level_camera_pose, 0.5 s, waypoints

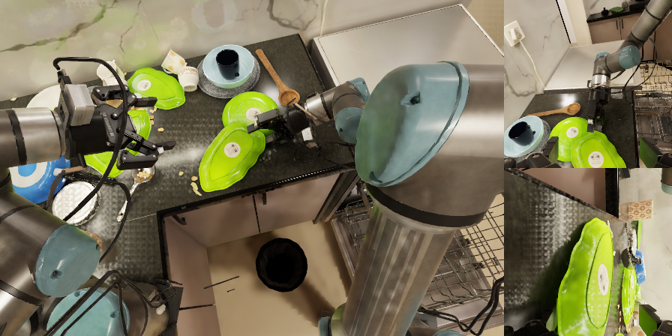R -36 721 429, -89 43 -13, -42 -90 -7, 88. L -188 433 293, 66 59 46, 41 23 -88, 88. Camera 771, -6 91 41, 100 6 0
R491680357411543487458410493088 L453608323566559546541523412088

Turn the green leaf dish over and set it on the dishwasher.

R490680357410543487458410493088
